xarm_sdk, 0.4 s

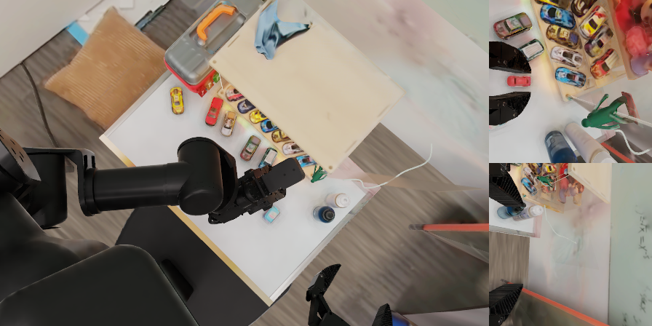R 269 -227 257, 81 11 -58, 15 -99 2, 105. L 291 20 63, 43 -11 -90, -25 -97 0, 28. Camera 208 26 1097, 6 7 -100, 74 -67 -1
right.set_servo_cartesian([268.9, -227.4, 257.0, 178.1, -54.5, 10.0])
right.set_gripper_position(850)
left.set_servo_cartesian([290.7, 19.8, 63.2, 179.7, -26.1, -14.4])
left.set_gripper_position(227)

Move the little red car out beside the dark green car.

left.set_servo_cartesian([289.4, 21.5, 42.6, 179.6, -26.1, -14.2])
left.set_gripper_position(218)
